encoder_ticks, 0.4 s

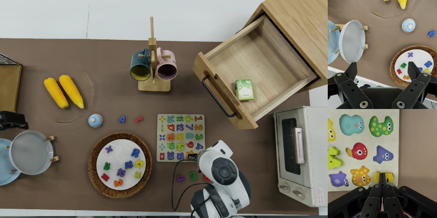R joints 18 -4 9 -147 2 142 31, 388 -179 23, 0 0 -100, -6 -100 0, 1. L joints 1 -5 -2 -94 1 82 -19, 489 418 355, -10 1 -100, 35 -94 -4, 87. Camera 481 -15 859, 15 0 -99, 1 -100 0
2253,2000,2156,371,2074,3667,2397,1,2060,1987,2027,978,2063,2983,1837,87

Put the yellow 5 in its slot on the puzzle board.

2249,1993,2162,359,2075,3670,2397,0,2060,1987,2027,978,2063,2983,1837,88
